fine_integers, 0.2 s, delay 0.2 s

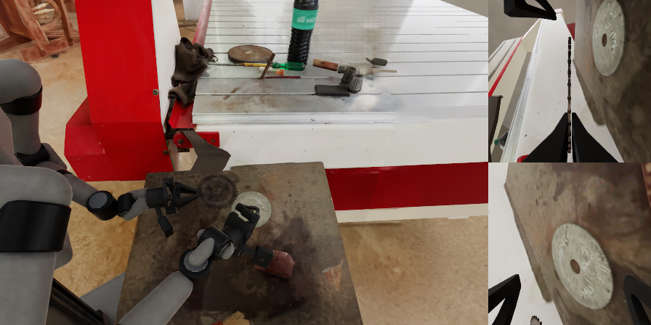R 440 -222 -5, 82 32 -48, -48 -10 -87, 90. L 357 -82 38, 92 -37 -10, -2 22 -98, 3. Camera 194 -525 599, 43 58 -69, 82 -57 2
44042,-22155,-524,-17189,12823,-6708,8956,35655,-8215,3788,-8842,16292,-12874,287

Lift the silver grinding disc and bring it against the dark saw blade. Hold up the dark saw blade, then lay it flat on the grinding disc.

44001,-23431,2441,-15683,13088,-7841,9000,35657,-8212,3776,-8862,16297,-12853,0
